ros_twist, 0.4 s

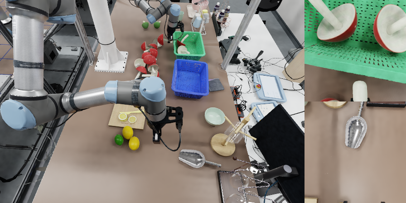R 434 -835 332, 10 -6 -99, -1 -100 5, 52. L 497 176 118, -8 16 -98, 17 -97 -17, 19. Camera 420 -1130 1011, -3 57 -82, 100 6 1

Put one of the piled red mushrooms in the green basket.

right_twist: {linear: {x: 0.000, y: 0.000, z: 0.000}, angular: {x: 0.00, y: 0.00, z: 0.00}}
right_gripper: {position: 0.052}
left_twist: {linear: {x: 0.031, y: 0.000, z: 0.051}, angular: {x: 0.00, y: 0.00, z: 0.00}}
left_gripper: {position: 0.000}
